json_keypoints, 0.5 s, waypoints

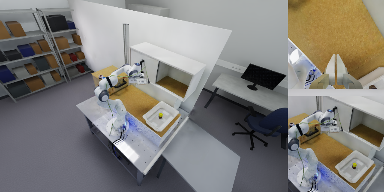R 305 20 295, 7 9 -99, 82 -57 1, 3. Camera -615 -879 1257, 58 48 -66, 67 -74 6
{"arm": {"points": [296.5, 9.4, 414.6, 295.6, 26.2, 295.2, 314.5, 13.1, 295.4]}}

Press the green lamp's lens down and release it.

{"arm": {"points": [237.0, 201.6, 436.6, 244.1, 230.4, 319.8, 262.3, 218.0, 319.9]}}
